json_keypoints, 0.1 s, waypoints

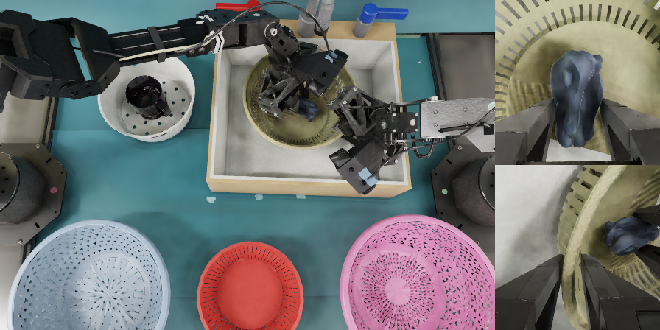R 114 -176 80, 30 34 -89, 55 70 45, 12. L 186 -110 43, -23 -42 -88, -81 58 -6, 32. Camera -129 3 677, 28 0 -96, 0 -100 0
{"right": {"points": [78.5, -216.8, 187.6, 105.2, -187.0, 73.3, 122.6, -164.8, 87.5]}, "left": {"points": [213.5, -59.7, 148.7, 165.0, -94.5, 41.4, 207.1, -124.6, 44.7]}}

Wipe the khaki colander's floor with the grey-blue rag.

{"right": {"points": [80.1, -216.8, 188.1, 109.4, -182.5, 76.5, 120.5, -168.5, 85.5]}, "left": {"points": [209.6, -68.2, 137.9, 173.7, -125.6, 38.3, 190.1, -136.9, 41.0]}}
